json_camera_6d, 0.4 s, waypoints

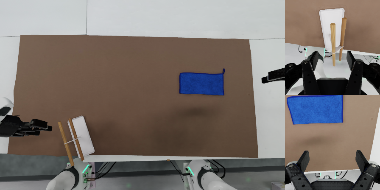R 482 -48 413, 0 14 99, 100 8 -1, 88. L -451 165 518, 25 42 87, 94 -33 -11, 65. Camera 752, 1 -9 -100
{"right": {"position": [0.482, -0.048, 0.413], "rotation": [0.079, -0.987, 0.142, 0.997, 0.078, -0.008], "gripper": 0.088}, "left": {"position": [-0.451, 0.165, 0.518], "rotation": [-0.239, -0.848, 0.473, 0.938, -0.327, -0.114], "gripper": 0.065}}

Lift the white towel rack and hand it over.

{"right": {"position": [0.482, -0.048, 0.413], "rotation": [0.079, -0.987, 0.142, 0.997, 0.078, -0.008], "gripper": 0.088}, "left": {"position": [-0.428, 0.207, 0.579], "rotation": [-0.249, -0.836, 0.488, 0.913, -0.371, -0.169], "gripper": 0.064}}
